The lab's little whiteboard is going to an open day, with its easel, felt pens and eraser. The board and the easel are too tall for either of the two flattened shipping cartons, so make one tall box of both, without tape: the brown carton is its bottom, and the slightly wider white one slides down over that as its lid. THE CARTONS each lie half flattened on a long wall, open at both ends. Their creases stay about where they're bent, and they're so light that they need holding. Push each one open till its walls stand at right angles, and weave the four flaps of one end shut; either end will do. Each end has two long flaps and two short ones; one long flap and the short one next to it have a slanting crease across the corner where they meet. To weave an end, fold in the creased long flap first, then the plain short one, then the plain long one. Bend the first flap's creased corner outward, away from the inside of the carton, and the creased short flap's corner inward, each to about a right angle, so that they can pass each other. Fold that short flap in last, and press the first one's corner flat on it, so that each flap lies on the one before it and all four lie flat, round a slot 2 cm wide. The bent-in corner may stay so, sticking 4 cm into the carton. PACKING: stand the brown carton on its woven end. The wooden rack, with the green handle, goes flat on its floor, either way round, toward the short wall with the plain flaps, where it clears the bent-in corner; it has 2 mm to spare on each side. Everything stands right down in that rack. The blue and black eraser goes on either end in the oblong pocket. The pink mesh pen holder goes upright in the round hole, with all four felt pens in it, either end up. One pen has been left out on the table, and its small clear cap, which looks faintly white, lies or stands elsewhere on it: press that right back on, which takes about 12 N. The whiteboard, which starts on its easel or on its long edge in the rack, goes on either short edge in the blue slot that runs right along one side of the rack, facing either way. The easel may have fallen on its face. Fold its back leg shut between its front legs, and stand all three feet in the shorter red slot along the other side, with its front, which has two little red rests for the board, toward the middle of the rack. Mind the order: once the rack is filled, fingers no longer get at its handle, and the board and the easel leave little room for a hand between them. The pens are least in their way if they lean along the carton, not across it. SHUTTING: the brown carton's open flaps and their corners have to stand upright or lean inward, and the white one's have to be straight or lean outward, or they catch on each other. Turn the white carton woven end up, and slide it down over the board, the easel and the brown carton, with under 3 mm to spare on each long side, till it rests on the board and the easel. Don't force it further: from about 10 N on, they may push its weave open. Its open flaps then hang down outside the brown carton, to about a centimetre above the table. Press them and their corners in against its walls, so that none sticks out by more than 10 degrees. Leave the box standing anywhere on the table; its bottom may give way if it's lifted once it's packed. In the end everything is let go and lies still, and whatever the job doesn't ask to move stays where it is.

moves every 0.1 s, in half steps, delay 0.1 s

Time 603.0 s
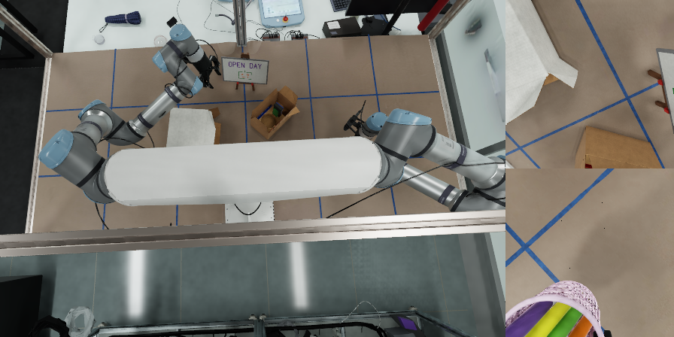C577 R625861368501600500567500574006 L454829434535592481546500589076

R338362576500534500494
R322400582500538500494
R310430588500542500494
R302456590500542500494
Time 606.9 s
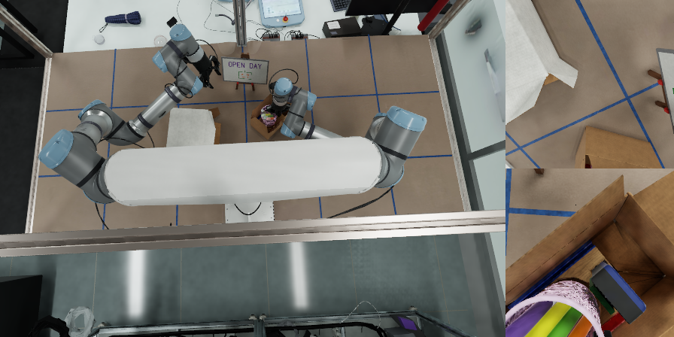C577 R531878414498600502599502510006 L454829434535592481546500589076

R504554502
R504552502
R502540502
R502528500
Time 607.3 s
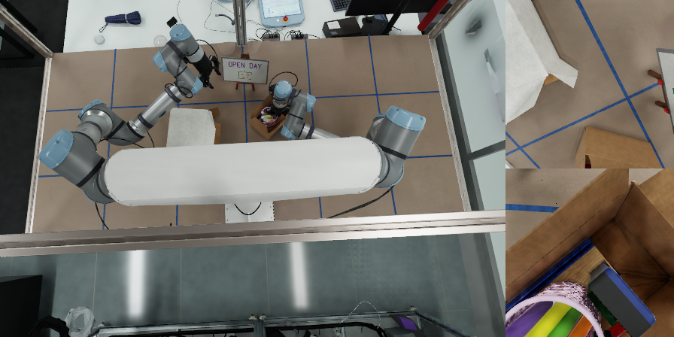C577 R531884414498600502599502510006 L454829434535592481546500589076

R502516500
R502510500
R502506500
R502504500
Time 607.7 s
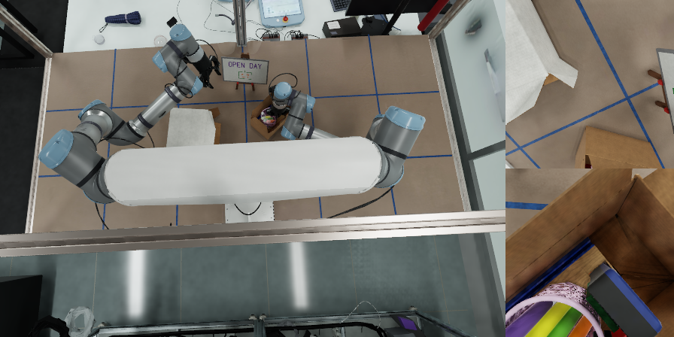C577 R531886414498600502599502510006 L454829434535592481546500589076

hold
hold
hold
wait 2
R500500500500500500514 L490468508
